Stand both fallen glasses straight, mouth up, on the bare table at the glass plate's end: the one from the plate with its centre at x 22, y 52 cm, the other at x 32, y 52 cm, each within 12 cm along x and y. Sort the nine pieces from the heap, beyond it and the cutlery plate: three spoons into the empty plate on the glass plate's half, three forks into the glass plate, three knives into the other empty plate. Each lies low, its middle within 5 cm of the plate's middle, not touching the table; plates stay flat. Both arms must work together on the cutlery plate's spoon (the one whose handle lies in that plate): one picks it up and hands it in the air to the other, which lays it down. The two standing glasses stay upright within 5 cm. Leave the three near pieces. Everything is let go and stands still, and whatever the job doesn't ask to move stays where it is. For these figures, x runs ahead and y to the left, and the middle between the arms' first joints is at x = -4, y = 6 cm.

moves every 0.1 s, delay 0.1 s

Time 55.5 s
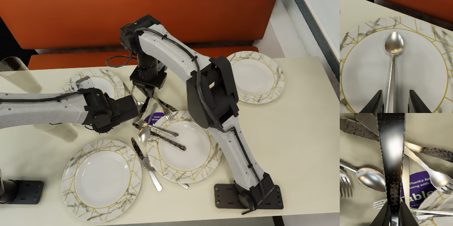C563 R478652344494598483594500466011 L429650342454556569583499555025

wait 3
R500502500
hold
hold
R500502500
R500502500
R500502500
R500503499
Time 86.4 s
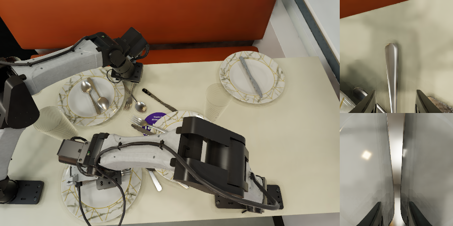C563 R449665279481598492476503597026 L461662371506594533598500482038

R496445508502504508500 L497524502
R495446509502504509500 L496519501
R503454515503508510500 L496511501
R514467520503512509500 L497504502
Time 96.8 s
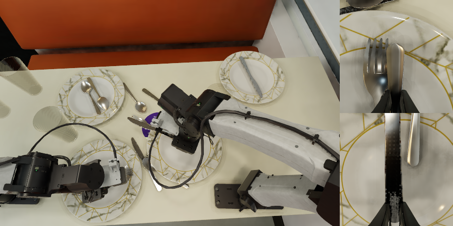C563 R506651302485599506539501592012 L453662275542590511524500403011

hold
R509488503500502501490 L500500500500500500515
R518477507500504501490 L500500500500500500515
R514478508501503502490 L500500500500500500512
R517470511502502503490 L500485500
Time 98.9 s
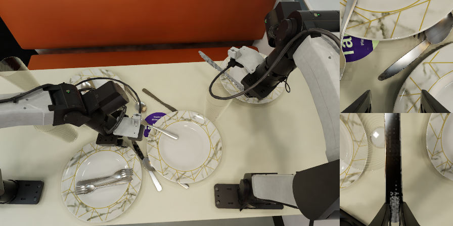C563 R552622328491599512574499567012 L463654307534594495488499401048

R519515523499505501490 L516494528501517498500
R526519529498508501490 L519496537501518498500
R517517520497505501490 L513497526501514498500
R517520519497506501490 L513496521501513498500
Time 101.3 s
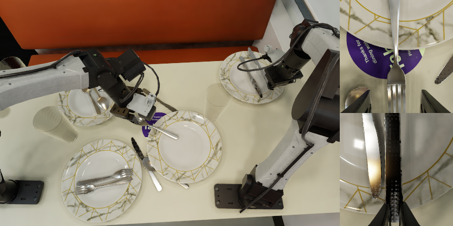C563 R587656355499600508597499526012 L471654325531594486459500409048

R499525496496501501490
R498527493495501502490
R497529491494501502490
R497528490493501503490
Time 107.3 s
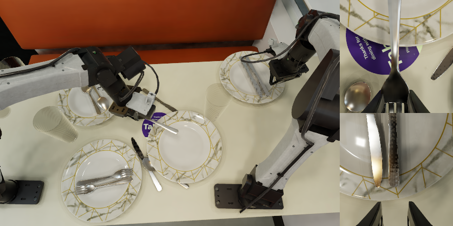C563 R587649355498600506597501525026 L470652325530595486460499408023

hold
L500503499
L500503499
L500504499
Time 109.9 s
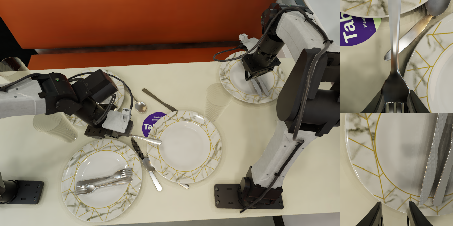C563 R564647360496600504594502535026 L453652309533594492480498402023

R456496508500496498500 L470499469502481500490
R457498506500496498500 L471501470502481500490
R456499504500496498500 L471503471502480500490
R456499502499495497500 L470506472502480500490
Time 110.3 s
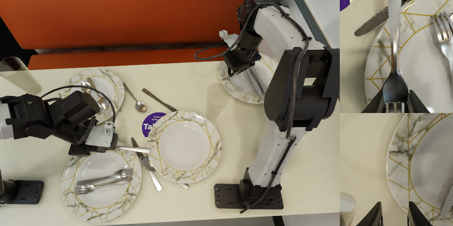C563 R550646362496600503591502541026 L444653297533594497495498400023

R456500501499495497500 L470507473501480500490
R456502499500494497500 L471510476502480499490
R457503495500493497500 L473513478502480499490
R458503493500493497500 L473515480502480500490
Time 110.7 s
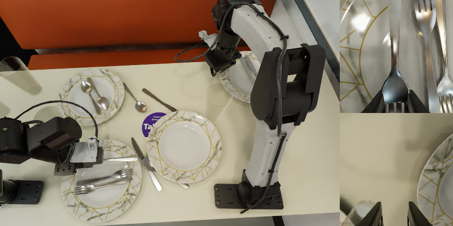C563 R533646362496600501587503549026 L433656286534594502511498401023

R458505491500492497505 L482519489502484500490
R458506489500491497505 L491521499502488499490
R459508487500491497500 L494523503502491500490
R460509485500490497500 L494518502502494501490
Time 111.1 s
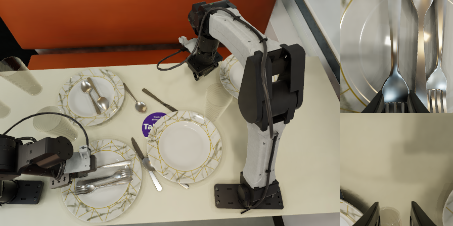C563 R521648359496600500582503557030 L430661282535594505521498402023

R461509485501490497500 L493512502502496502490
R461510484501490497500 L495506502503497501490
R461512484501490497506 L496504502503498501490
R463513484501490497506 L496504502503498501490
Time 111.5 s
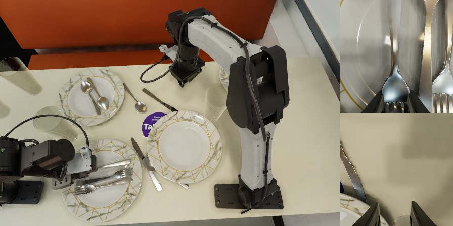C563 R507650354497600498575504567032 L429664282534594506524498403023

R468511486501491497500 L497503501502498501490
R473508489502493497500 L497502501
R478506493503494498500 L499501501
R481504496503495498500
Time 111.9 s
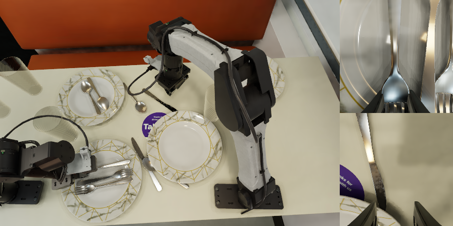C563 R498653349498600496568504574036 L428665282533594508525499403023

R484503497503496498500
R486503497503497498500
R488503496503497498500
R488503497503497498500
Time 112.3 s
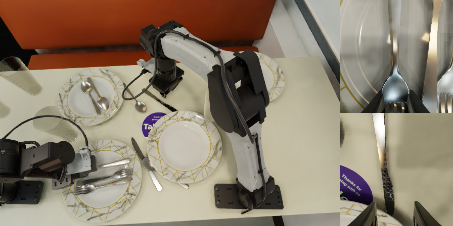C563 R493654348498600496565504576036 L428665283533594509526500403023

R488503498503497498500
R487503498503497499500
R490502498503497499500
R492501499503498499500
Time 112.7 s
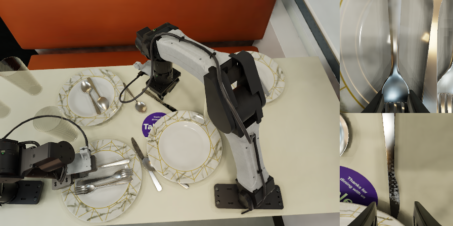C563 R491655347499600496563504578036 L428665283533594509526500403023

R494501500503499499500
R495501501503499499500
R495501501503499499500
R495501500503499498500
R496501499
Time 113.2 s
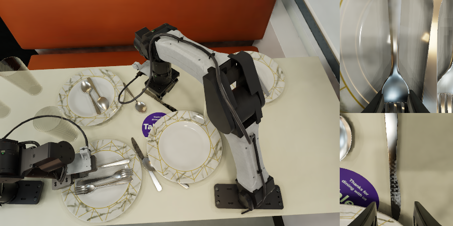C563 R490655347499600497562503578036 L428665283533594509526500403023

R498501500
hold
R501500502
hold
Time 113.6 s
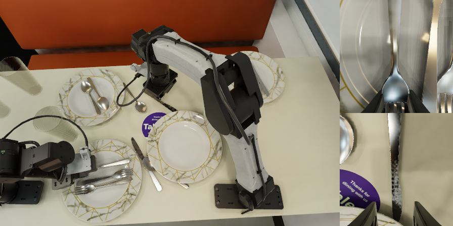C563 R489655346500600499562501579036 L428665283533594509526500403023

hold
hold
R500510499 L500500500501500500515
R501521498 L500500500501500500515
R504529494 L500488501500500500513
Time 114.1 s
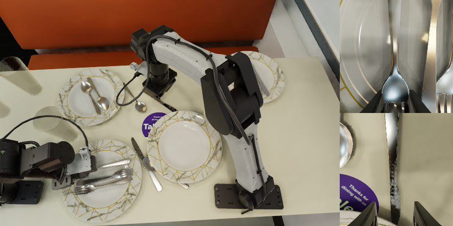C563 R488656348498600502562500579036 L429665282533594509525500403031

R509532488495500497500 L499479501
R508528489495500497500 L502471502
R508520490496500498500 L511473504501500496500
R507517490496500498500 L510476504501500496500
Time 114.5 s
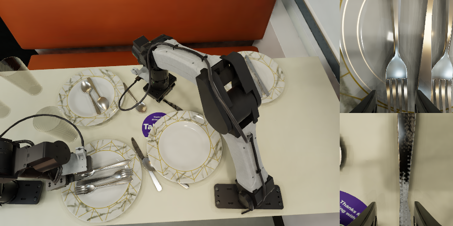C563 R488663348498600502562500579036 L426661282531595508525500403037

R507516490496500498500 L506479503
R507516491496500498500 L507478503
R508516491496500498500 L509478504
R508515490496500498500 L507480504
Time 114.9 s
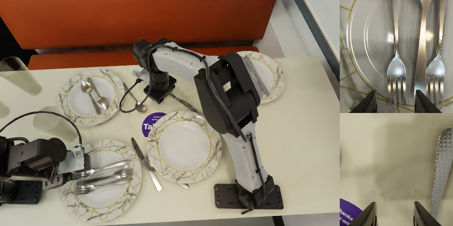C563 R488666348498600502562500579036 L427656282532595508525500403037

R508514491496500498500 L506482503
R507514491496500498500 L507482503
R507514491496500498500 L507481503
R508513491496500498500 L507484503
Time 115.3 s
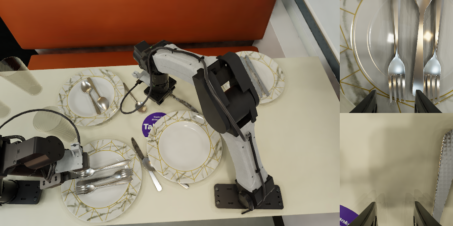C563 R488667348498600502562500579036 L427653282532595508525500403037

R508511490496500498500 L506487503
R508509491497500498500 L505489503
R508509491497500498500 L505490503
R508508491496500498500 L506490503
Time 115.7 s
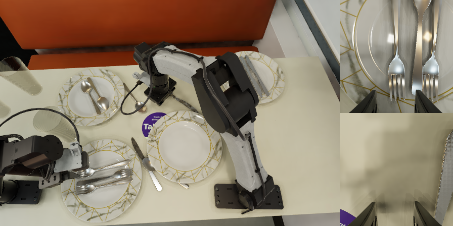C563 R488669348498600502562500579036 L427652282532594508525500403037

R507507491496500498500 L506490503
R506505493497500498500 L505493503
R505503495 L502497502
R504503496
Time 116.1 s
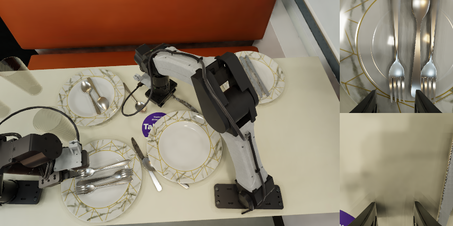C563 R489670347499600501562500579036 L429650282534594509525500403037

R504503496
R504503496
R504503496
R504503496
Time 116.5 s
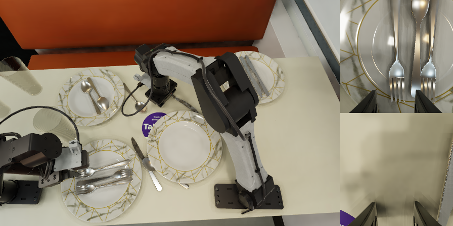C563 R489670347499600501562500579036 L429650282534594509525500403037

R503492498
R502480500
R509478512
R512479526503500503500
R516485525503500503500
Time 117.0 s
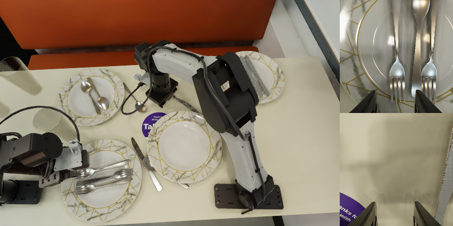C563 R491667346502600497562501579036 L429650283534594509525500403037

R518492522
R514496518502498502500
R511498515502498502500
R509500514
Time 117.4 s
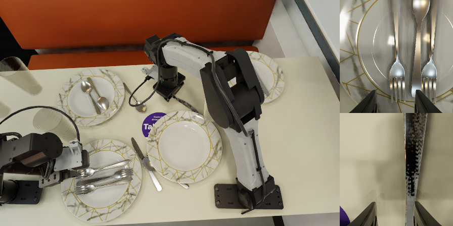C563 R497666351501600498563501578036 L429650283534594509525500403037

R506503510
R504506506
R503509503
R504511501
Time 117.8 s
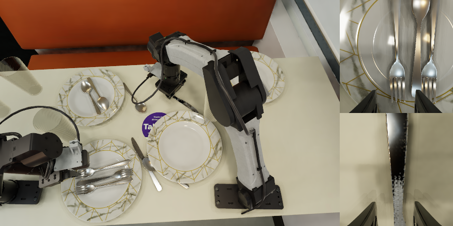C563 R498666354500600500562500578036 L429650283534594509525500403037

R504512501
R504509501
R504506501
R504504501
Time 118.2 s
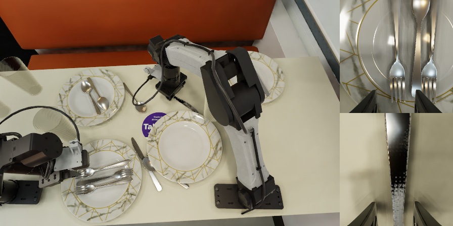C563 R498669354500600500562500578036 L429650283534594509525500403037

R504503501
R504503501
R503502501
R502501501
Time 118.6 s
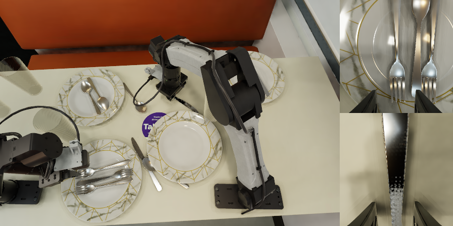C563 R498670354500600499562500578036 L429650283534594509525500403037

hold
hold
R500501500499500500464
R500501500499500500464
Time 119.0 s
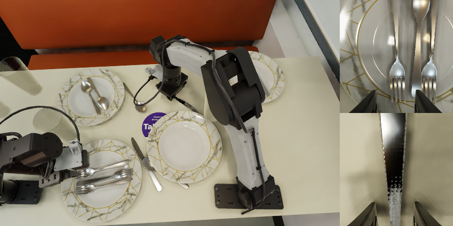C563 R499670354500600499562501579024 L429650283534594509525500403037

R499501500499500500488
R499501499499500500490
R499501499499500500490
R499501499499500500490
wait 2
R497491504
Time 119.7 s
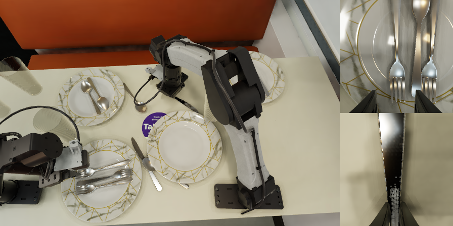C563 R499670354500600499562500578011 L429650283534594509525500403037

R497482507
R497468515
R497455524503500502490
R496451530506500503490
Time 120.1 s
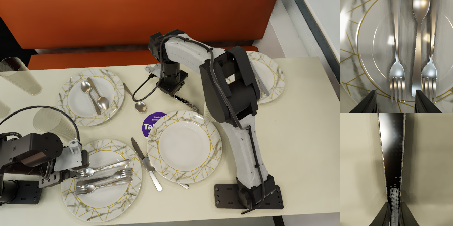C563 R499664356503600494562503578011 L429650283534594509525500403037

R496455529506500504490
R497471518505499503490
R497484510504499502490
R498490504503499501490
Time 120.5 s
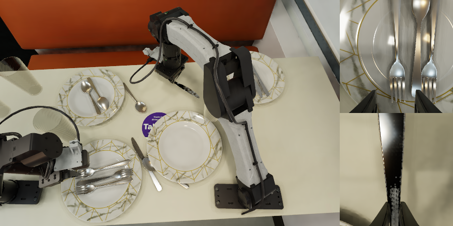C563 R499656362501600497562502578011 L429650283534594509525500403037

R498490504503500501490
R498488504503500501490
R498488504503500502490
R498490504503500501490
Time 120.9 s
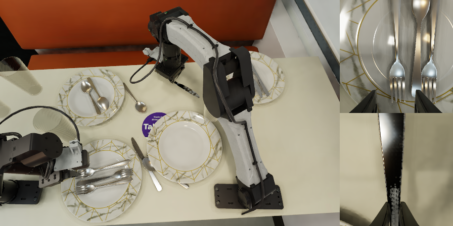C563 R498655363501600497562502578011 L429650283534594509525500403037

R499492502
R499492502
R500494501
R500495500
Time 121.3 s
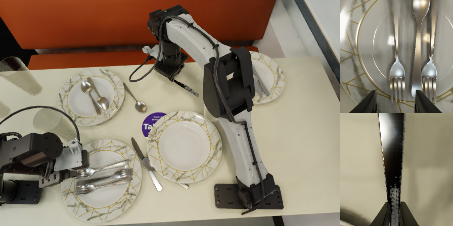C563 R498654363500600498562502579011 L429650283534594509525500403037

R500496500
R500496500
R500496500
R500496500
R500496500
R501496500
R501496501
R501496500
R500497500
R500497500
hold
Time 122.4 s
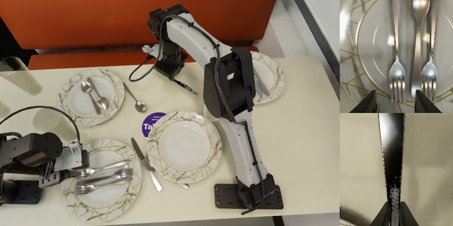C563 R498653363500600499562501579011 L429650283534594509525500403037

hold
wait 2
R512500508501504501490 L503500505500495501500
R524499517502509502490 L506501511500490501500
R524500515501509502490 L505500511500490501500
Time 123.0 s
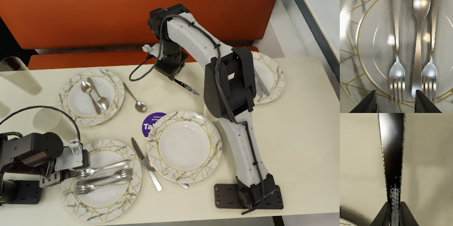C563 R499653364500600499563501578011 L429650283533594509526500403037

R529501519501511502490 L506499513500487500500
R530503520501512502490 L508498516501485500500
R532503523502513503490 L509499520501482500500
R524503518502510503490 L507499516502486500500
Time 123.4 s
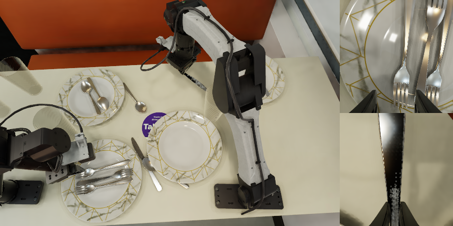C563 R509652370499600501571500570011 L431650286529595510537499407037

R525504516501511503490 L507499516502486500500
R528504514501511502490 L508499518502485500500
R532504515501513503490 L510499521502482500500
R526504512500510502490 L507499517502486500500
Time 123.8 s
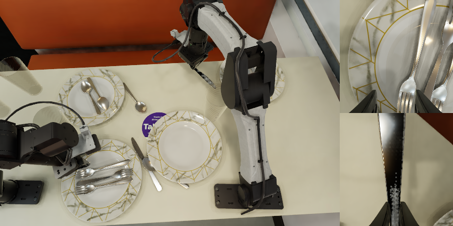C563 R519652375498600504578499562011 L433651290526596514549499413037

R529505507499510502490 L507499517502486499500
R531506506499510502490 L508499519502484499500
R536507504499511502490 L510499521501482500500
R528507503499509502490 L507499516501486500500
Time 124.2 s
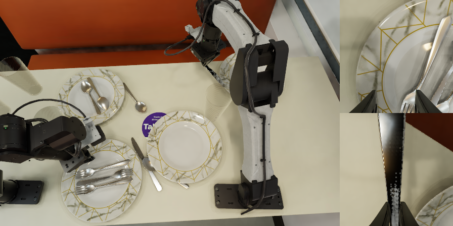C563 R530652379498600504584499554011 L436651295523596517560499420037

R529508500498509502490 L506499516502486500500
R531508498498509501490 L506499518502484501500
R536509496497510501490 L507500521501482501500
R528508498498508501490 L504500516501486501500
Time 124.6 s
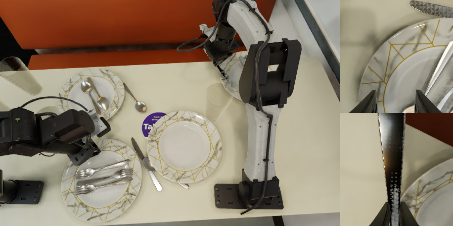C563 R541653379499600503589500545011 L439651300521596519570499429037

R530508497498508501490 L503501516501486501500
R532509495498508501490 L504500517501485501500
R538510495498509500490 L506501521501482502500
R530508496498507500490 L503501515501486502500
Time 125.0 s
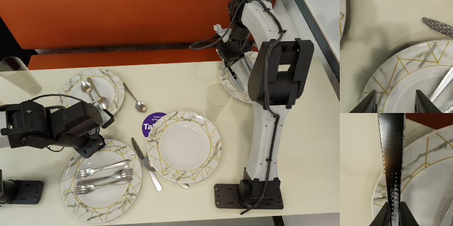C563 R552654378499600502593500537011 L441651304518596521579499439037

R531511496498507500490 L504501517501485501500
R533514495497507500490 L504500519501483501500
R533517495497507500490 L506500521501482501500
R527527495497505500490 L507501524501479502500
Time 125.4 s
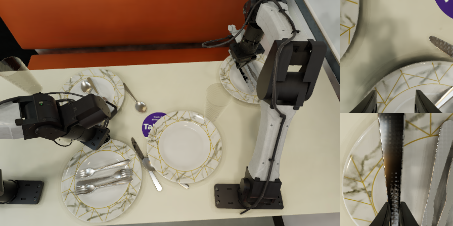C563 R563655377499600501596500528011 L444651309514597522587499451037

R516539496497503500490 L508500528501476502500
R505535494496500500490 L509501532500473502500
R501526493495500501490 L509502533500472501500
R500519494495499501490 L509502533501472501500
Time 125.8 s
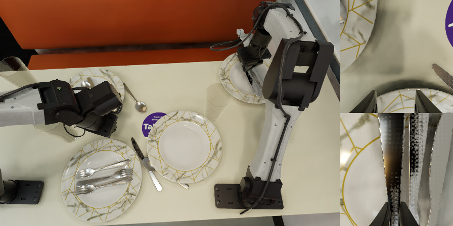C563 R569660377500600502597500524011 L448651317507597522596500472037

R500518496496499501490 L509503532501472501500
R499518496496499500490 L509504532501472501500
R499518496496499501490 L508505533500472501500
R499518496496500501490 L508505533500472501500
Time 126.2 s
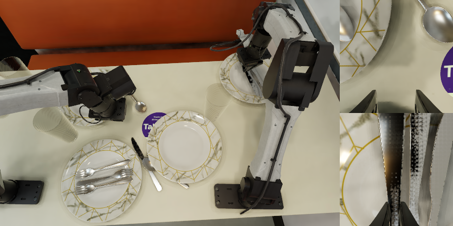C563 R569660377500600502597500524011 L452651328501598521600500498037

R499516496496500500490 L509506534500472500500
R499514496497500500490 L510506533501472500500
R500508498 L509507532500473500500
L506507522501479501500
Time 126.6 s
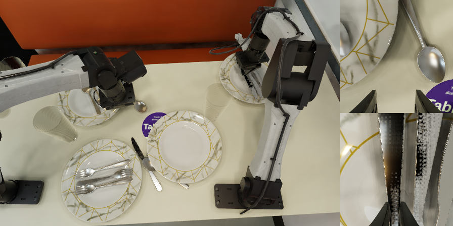C563 R569664376499600499597501524011 L456652338495598518597500525037

L505507519501482500500
L504506516500484501500
L505506518500485501500
L503508516500486501500
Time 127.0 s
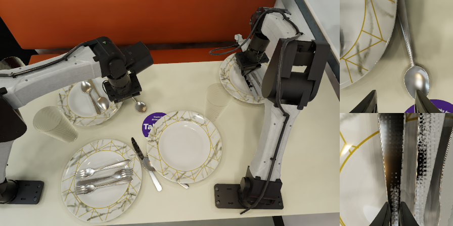C563 R569665376499600499597501524011 L459652346493598516590500543037

L501508510500490501500
L501507507500491501500
L501506506500492501500
L502507508500492501500
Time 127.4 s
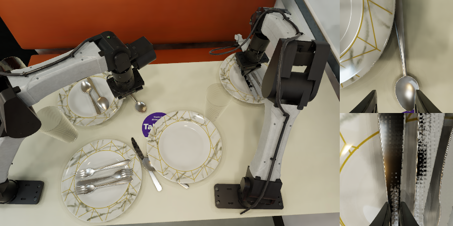C563 R569665376499600499597501524011 L460653349492598516586499551038

L501509508499492502500
L501509508499492502500
L500509506500493502500
L500508504500495501500
